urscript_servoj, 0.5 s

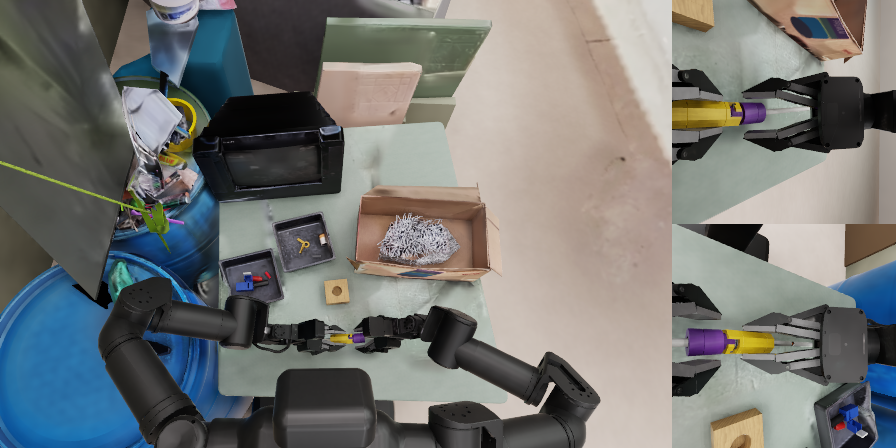R joints -25 -67 59 -133 -21 31 38, 246 -96 80, -6 65 -76, 100 8 -1, 41. L joints 100 136 48 -119 51 -2 5, 245 -37 73, 3 -83 -55, -100 -4 0, 26. Camera 76 -7 1314, 38 -1 -92, 2 -100 2
servoj([-0.4313, -1.1751, 1.0360, -2.3269, -0.3735, 0.5496, 0.6645]) # right
rq_move(158) # right
servoj([1.7459, 2.3725, 0.8457, -2.0856, 0.8981, -0.0335, 0.0833]) # left
rq_move(193) # left

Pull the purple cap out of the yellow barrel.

servoj([-0.4440, -1.1585, 1.0406, -2.3304, -0.3568, 0.5733, 0.6717]) # right
rq_move(255) # right
rq_move(255) # left
